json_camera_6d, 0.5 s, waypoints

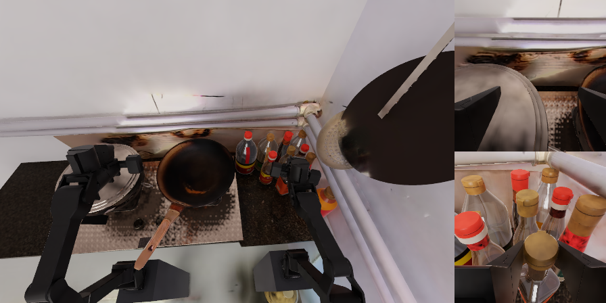R 285 60 776, 25 -41 88, 96 19 -19, 30. L -385 21 663, -5 -38 92, 100 -6 3, 86. Camera 885, -2 -62 -79
{"right": {"position": [0.285, 0.060, 0.776], "rotation": [0.090, -0.894, -0.438, 0.964, 0.188, -0.187], "gripper": 0.030}, "left": {"position": [-0.385, 0.021, 0.663], "rotation": [-0.040, -0.923, -0.384, 0.998, -0.055, 0.028], "gripper": 0.086}}

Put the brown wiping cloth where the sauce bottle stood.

{"right": {"position": [0.285, 0.060, 0.776], "rotation": [0.089, -0.892, -0.444, 0.964, 0.189, -0.186], "gripper": 0.082}, "left": {"position": [-0.385, 0.021, 0.663], "rotation": [-0.040, -0.923, -0.384, 0.998, -0.055, 0.028], "gripper": 0.086}}
